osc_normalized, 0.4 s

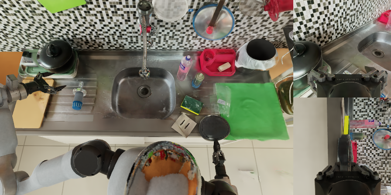R 259 -284 121, 95 29 -14, 13 4 99, 24. L 296 597 280, 73 -37 -58, -46 -89 0, 102. Camera 26 38 1139, 34 11 -94, 30 -95 0

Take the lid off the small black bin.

[0.001, 0.004, 0.004, 0.000, 0.000, 0.012, 0.03, -0.018, -0.341, -0.009, -0.061, -0.071, -0.187, -1.00]
